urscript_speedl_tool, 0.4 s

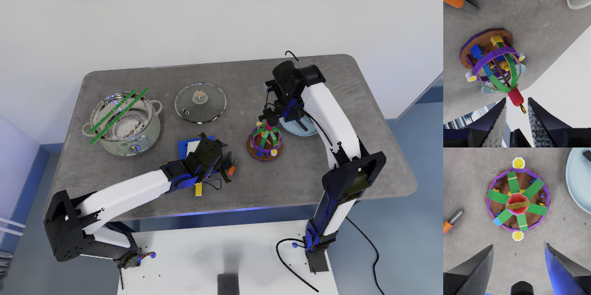R 173 673 482, -6 98 18, 95 0 32, 46. L 3 696 394, 45 58 68, -46 -50 73, 20. Camera 891, -2 87 50, 100 2 0

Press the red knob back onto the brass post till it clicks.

speedl(in_tool([0.005, 0.000, 0.003, 0.00, 0.00, 0.00]), a=5) # right
rq_move(121) # right
speedl(in_tool([0.000, 0.000, 0.000, 0.00, 0.00, 0.00]), a=5) # left
rq_move(198) # left
